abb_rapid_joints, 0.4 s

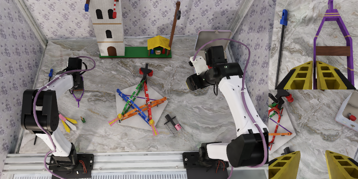R joints 4 76 73 -63 -7 -17, 300 -263 203, 40 14 -91, 39 -92 3, 46. L joints -6 100 60 -27 -24 -5, 385 346 56, 38 37 -84, 17 -93 -33, 4. Camera -152 2 953, 49 1 -87, -1 -100 -2
T_ROB_R: MoveAbsJ [4.1,75.6,72.8,-62.8,-6.8,-17.4], vmax, fine, tool0;
T_ROB_R: g_MoveTo 45.6;
T_ROB_L: MoveAbsJ [-5.6,100.2,60.3,-27.2,-23.5,-4.8], vmax, fine, tool0;
T_ROB_L: g_MoveTo 3.8;

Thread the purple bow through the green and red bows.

T_ROB_R: MoveAbsJ [7.7,80.2,74.8,-50.5,-11.1,-27.0], vmax, fine, tool0;
T_ROB_R: g_MoveTo 45.7;
T_ROB_L: MoveAbsJ [-9.7,100.7,70.8,-39.5,-12.9,-3.3], vmax, fine, tool0;
T_ROB_L: g_MoveTo 0.0;
